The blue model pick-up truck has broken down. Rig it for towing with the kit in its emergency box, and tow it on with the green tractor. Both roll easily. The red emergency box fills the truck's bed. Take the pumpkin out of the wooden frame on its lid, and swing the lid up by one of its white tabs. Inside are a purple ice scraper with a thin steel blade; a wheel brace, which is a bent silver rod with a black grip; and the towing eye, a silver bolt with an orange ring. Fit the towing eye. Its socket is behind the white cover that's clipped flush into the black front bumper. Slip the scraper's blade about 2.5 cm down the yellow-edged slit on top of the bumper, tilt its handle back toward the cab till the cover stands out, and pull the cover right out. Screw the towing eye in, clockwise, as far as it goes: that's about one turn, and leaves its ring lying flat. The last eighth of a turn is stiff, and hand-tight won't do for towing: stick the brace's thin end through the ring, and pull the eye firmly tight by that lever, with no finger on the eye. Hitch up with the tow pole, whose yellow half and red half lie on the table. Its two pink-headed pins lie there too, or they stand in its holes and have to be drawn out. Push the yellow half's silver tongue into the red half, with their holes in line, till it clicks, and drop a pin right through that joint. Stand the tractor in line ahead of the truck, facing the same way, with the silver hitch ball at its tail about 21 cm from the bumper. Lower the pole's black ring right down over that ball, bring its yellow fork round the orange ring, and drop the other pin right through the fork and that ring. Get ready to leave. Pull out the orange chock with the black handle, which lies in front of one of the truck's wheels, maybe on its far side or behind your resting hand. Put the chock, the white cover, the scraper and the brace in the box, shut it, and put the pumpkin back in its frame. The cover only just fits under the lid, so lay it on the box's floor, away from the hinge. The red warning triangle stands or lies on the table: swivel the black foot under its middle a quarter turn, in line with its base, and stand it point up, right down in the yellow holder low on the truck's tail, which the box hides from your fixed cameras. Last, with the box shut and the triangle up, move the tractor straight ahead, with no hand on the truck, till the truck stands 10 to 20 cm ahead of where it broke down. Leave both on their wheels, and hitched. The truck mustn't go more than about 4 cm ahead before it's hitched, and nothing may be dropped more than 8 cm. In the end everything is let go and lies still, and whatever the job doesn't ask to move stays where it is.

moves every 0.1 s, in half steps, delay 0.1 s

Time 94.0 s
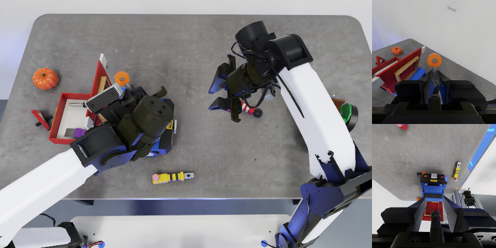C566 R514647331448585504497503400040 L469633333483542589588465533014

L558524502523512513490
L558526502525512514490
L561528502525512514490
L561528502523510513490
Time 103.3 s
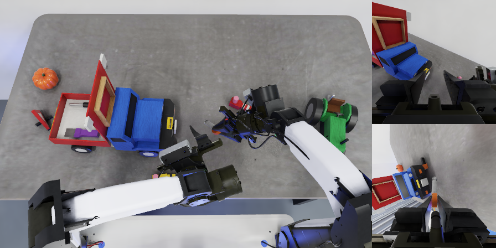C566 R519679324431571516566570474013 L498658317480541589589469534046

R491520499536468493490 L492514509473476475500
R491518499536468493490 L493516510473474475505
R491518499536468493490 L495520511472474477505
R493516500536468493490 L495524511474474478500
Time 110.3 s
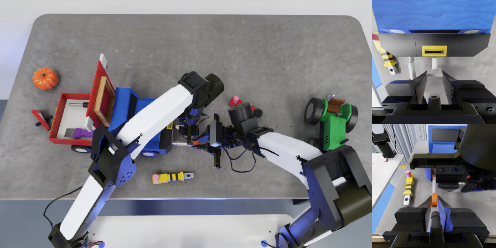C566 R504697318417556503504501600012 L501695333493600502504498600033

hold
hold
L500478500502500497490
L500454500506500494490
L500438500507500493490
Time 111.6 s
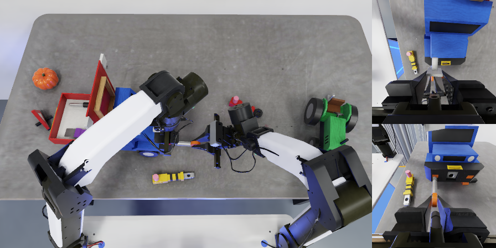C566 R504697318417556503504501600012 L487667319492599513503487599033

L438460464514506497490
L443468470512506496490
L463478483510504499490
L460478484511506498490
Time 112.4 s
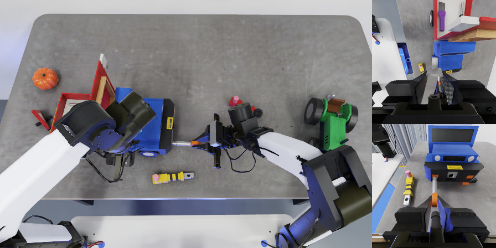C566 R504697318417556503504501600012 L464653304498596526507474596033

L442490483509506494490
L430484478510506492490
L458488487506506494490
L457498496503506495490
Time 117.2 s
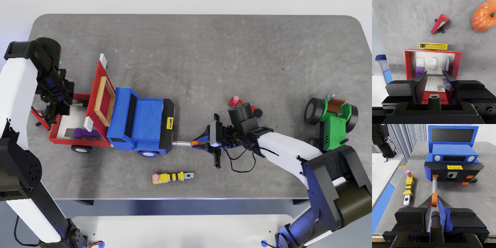C566 R505697319417556503504501600012 L412678340495600499500501600033

R543500555 L500532500
R524498544502498501490 L501534503
R509498542 L499540504
R485498526 L499538504
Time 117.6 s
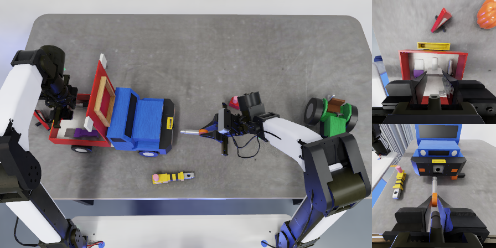C566 R511697329418556505506500600012 L412685339495600500500501600033

R467498507 L499530504
R472498499 L499516504
R489498502 L499508502
R499498504 L499504502499500502514
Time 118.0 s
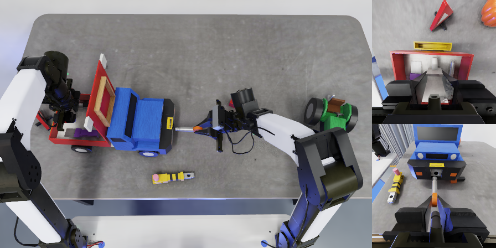C566 R507697331417556503504500600012 L412689340495600501501500600033

R501498506 L500502500499500502510
R501498506 L500502500500500500507
R502500504
hold
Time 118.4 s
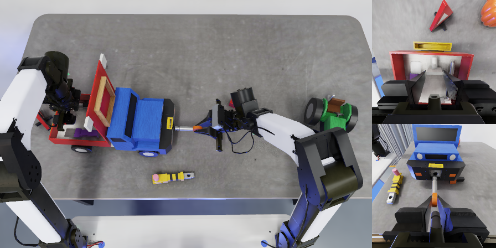C566 R506697331417556504504500600012 L412689340494600500501500600043

hold
L500472500
R500500500498500499491 L500442500
R500500500498500499492 L501448527499502497492
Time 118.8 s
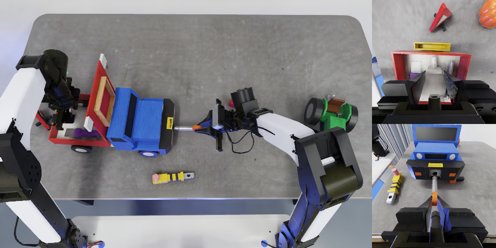C566 R507697331417556504504500600010 L412686341494600501501499600043

R500500500500500500492 L501472549497504493492
L502492559497506491489
L501494549497504491492
L503494535498504492500
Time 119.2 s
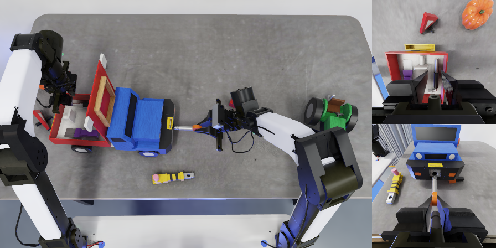C566 R507697331417556504504500600010 L412680351497600502503498600030

L504506524497502493500
L503514521
L502518518498502496500
L503516509
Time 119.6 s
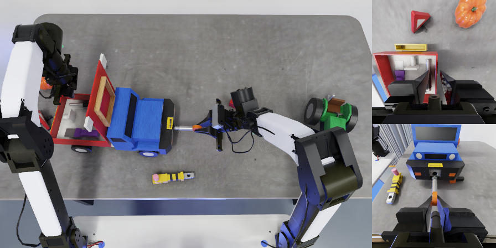C566 R507697331417556504504500600010 L412682357500600501504499600028

L502516501
L502516501
L502514501
L501512503
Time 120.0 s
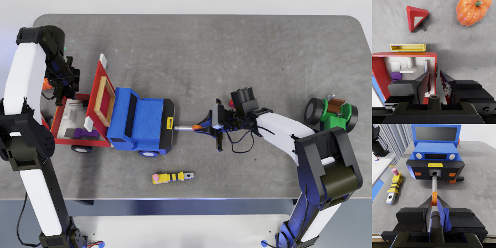C566 R507697331417556504504500600010 L412685357501600500504500600028

L502510504
L502504504
hold
L503500499501500498472
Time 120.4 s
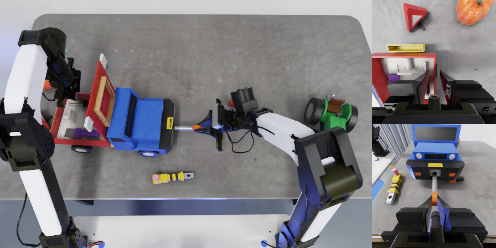C566 R507697331417556504504500600010 L412687357501600500504500600028

L503500499501500498472
L502498501503500499487
hold
hold
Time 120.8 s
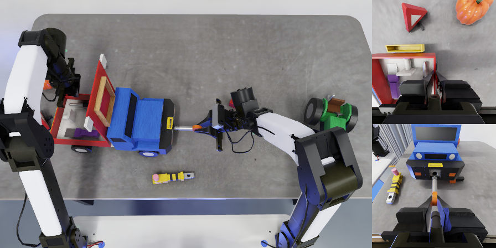C566 R507697331417556504504500600010 L412687358501600501505499600004

hold
hold
hold
hold
hold
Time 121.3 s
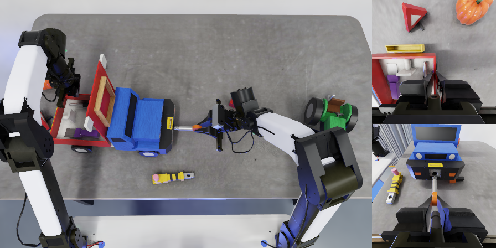C566 R507697331417556504504500600010 L412687357501600501505499600004

R494500501499500502492
R490502501499502504492
R487502501500502507492
R483502501499500509492
R488500500498498506492
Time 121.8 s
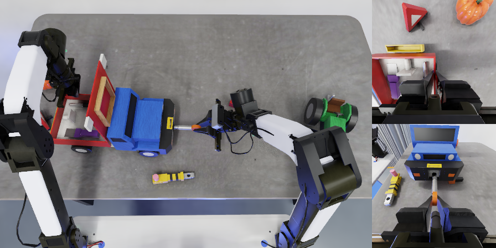C566 R505697332416554505506500600010 L412687357501600501505499600004

R494500498
R487500498
R477500499
R471498500
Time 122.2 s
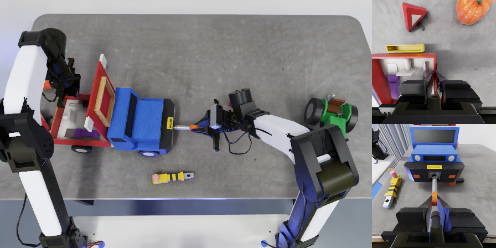C566 R503698332415552504505501600010 L412687357501600501505499600004

R472500503
R472500503
R475500505
R481500504
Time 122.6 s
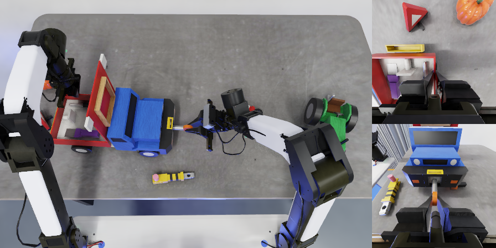C566 R499698332415552504505501600010 L412687357501600501505499600004

R483500503
R483500503
R482500502
R486500503
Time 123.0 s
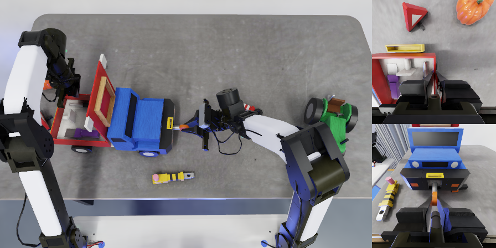C566 R496698332415552504505501600010 L412687357501600501505499600004

R492500502487502501492
R494500501473500501492
R496500499466500501492
R498500499464502500492
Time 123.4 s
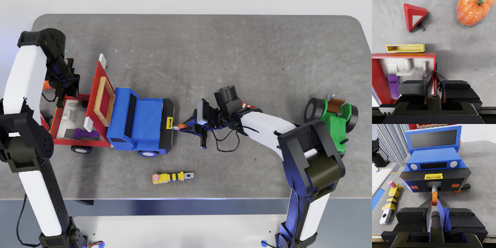C566 R494698332414552498505512599010 L411687357501600501504499600004

R498500499464502500492
R498500499463500502492
R498500499463500502492
R498500499464502500492
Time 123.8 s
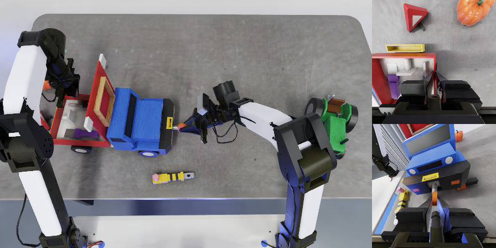C566 R494697331414548486505536593010 L411687357501600501504499600004

R498500499464502500492
R497500501464500500492
R497500501463500502492
R498500499466500501492
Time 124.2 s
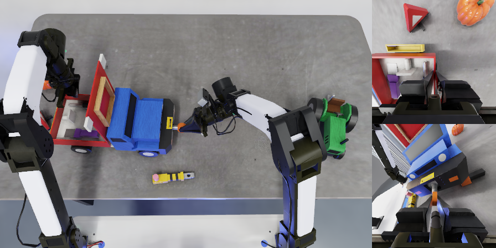C566 R494697330413542475505558581010 L411687357501600501504499600004

R499500502480500501491
R499500502493500500491
hold
hold
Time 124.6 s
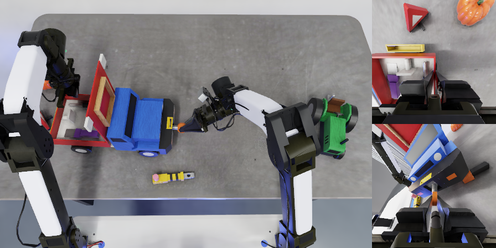C566 R494696330413538470504568573010 L411687357501600501504499600004

hold
hold
hold
hold
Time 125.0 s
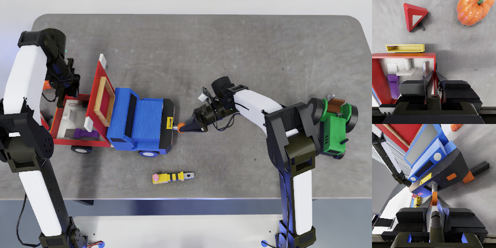C566 R494696330413538470504568573010 L411687357501600501504499600004

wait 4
R501500503503500499514
R501500503503500499511
R500500500500500500508
R500500493
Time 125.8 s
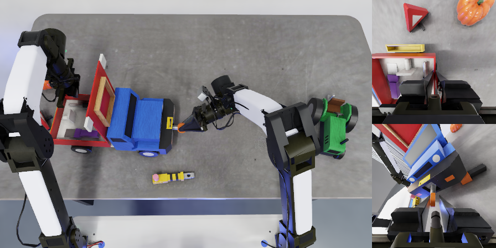C566 R494697331413539471505566575020 L411687357501600501504499600004

R502500494
R501500496
R502500497508510496509
R507500500519520493509
R505494511530526491514
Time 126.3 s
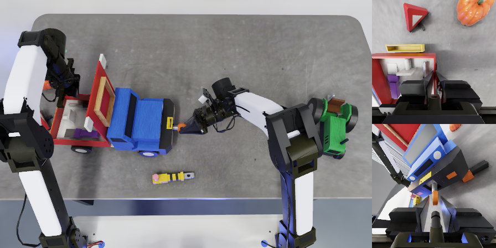C566 R494697329412540474508566575026 L411687357501600501504499600004

R505494518533530490510
R505496518531530489513
R507496519533530490509
R505496518559500493505
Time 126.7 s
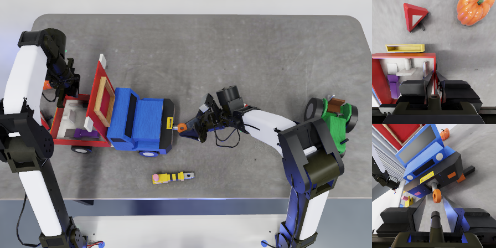C566 R496697330413548496524550583043 L411687357501600501504499600004

R503496517584468495500
R502498511598450493500
R503498507603444493500
R504498505604444491500
